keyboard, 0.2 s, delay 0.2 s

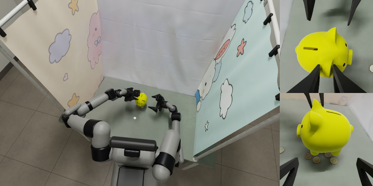R 101 1136 590, -87 33 36, 34 -11 93, 89. L -15 1093 602, 67 74 7, -14 22 -97, 19. Camera 1242, 1 86 51, 100 -1 0

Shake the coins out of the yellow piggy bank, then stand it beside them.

R> f4 w1 k1 l1 L> x19
